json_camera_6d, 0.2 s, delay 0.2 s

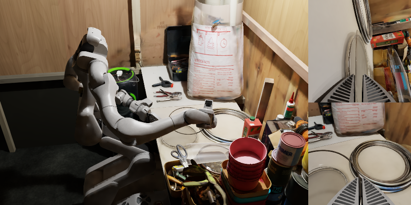R 283 98 1692, 19 9 98, 97 14 -20, 4. L 55 136 1940, 80 52 -30, 13 -64 -76, 15. Base. Camera 1237, 0 -83 -56
{"right": {"position": [0.283, 0.098, 1.692], "rotation": [0.157, -0.986, 0.063, 0.969, 0.142, -0.201], "gripper": 0.004}, "left": {"position": [0.055, 0.136, 1.940], "rotation": [0.585, -0.573, 0.575, 0.126, -0.636, -0.762], "gripper": 0.015}, "base": [0.000, 0.000, 0.000]}

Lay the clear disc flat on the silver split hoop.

{"right": {"position": [0.283, 0.099, 1.692], "rotation": [0.158, -0.985, 0.064, 0.969, 0.143, -0.203], "gripper": 0.000}, "left": {"position": [0.038, 0.125, 1.951], "rotation": [0.581, -0.575, 0.577, 0.127, -0.636, -0.762], "gripper": 0.016}, "base": [0.000, 0.000, 0.000]}
